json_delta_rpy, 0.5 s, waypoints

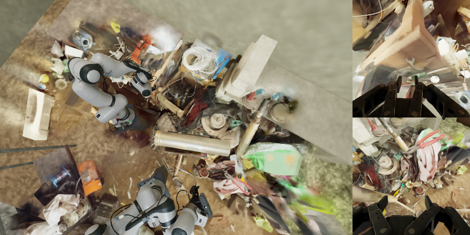R 346 -422 391, 48 -1 -88, -1 -100 1, 89. L 313 639 74, 11 72 -69, -99 11 -4, 36. Camera 346 -29 1394, 6 13 -99, 91 -41 0

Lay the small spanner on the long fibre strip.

{"left": {"position": {"x": -9.8, "y": -3.0, "z": -7.2}, "rotation": {"roll": -1.2, "pitch": 2.7, "yaw": 0.6}, "grip": 0.41}}
